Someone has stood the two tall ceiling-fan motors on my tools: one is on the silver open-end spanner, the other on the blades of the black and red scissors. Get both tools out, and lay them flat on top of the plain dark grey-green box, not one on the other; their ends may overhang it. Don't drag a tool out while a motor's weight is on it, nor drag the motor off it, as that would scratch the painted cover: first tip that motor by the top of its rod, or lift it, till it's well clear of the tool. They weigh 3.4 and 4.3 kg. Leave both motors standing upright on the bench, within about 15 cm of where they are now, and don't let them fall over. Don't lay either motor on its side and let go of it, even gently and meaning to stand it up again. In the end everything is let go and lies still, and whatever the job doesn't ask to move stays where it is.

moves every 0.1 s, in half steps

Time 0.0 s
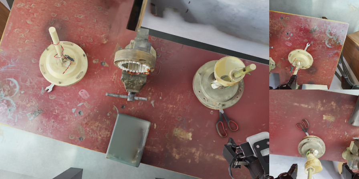C581 R575666242505589545401500511087 L391664262504589546401499512087

R489500506500498500474 L501512504500502500460
R477502513501498502474 L505522507498504501460
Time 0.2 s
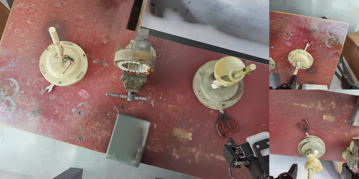C581 R574665242504589545401500511087 L391664262504589546401499512087

R443504532503494503474 L511556517496510501460
R415506548506490504490 L513586525494514502490
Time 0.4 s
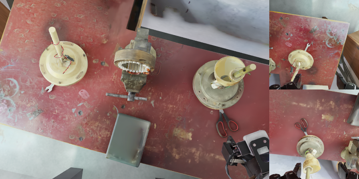C581 R573665243504589545401499510074 L392666263505589546401498513073

R376508569508484505487 L522626537492520503471
R346510585509480507500 L527658545492526503486
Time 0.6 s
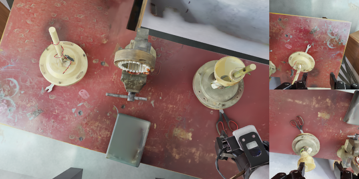C581 R565666247501588547400498507061 L393673265506590544402498518047

R323512597512478508500 L530682553491530503500
R308514605512476508500 L533696556490534502500
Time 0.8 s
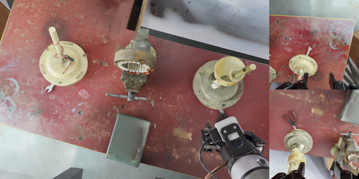C581 R555667253498587549400496502061 L395684268508591542403498524044

R301514608512476510500 L534704558488534502500
R297514609512476510500 L534708558488534502500
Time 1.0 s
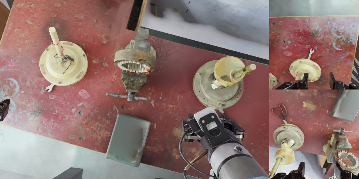C581 R544667259494586551400494497061 L397696272511591539405498531044

R295514610512476510500 L534710558488534502500
R293514608512476510500 L534712558489536504500
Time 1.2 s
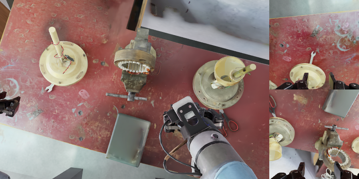C581 R532669266489584552401492492061 L400708276513593536407498538044

R293510610512476510500 L534710558489536504500
R293510610512476510500 L534710558489536504500
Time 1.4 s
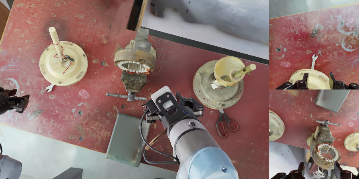C581 R519669273485583554401490487061 L402721280515593533411498545044

R293510610512476510500 L530694553491532503500
R293512610512474510500 L528676547490530502500
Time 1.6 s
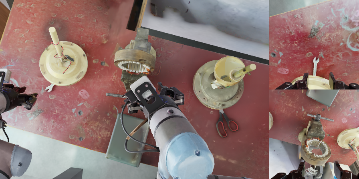C581 R507670280480581555402489481061 L404733283516594529414499551044

R293512610514474510500 L520640537492522501500
R293512610514474510500 L516606526494518500500
